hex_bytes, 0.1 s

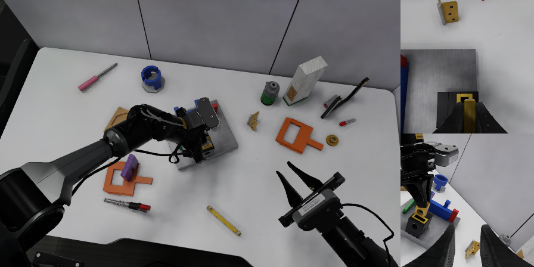R 176 603 165, -52 20 83, 73 -40 55, 21. L 12 734 289, 48 86 17, 36 -2 -93, 10. Camera 870, 0 92 38, 100 0 0

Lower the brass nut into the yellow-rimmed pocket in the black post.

800800800800800800CA97F57FE818800800800FFF
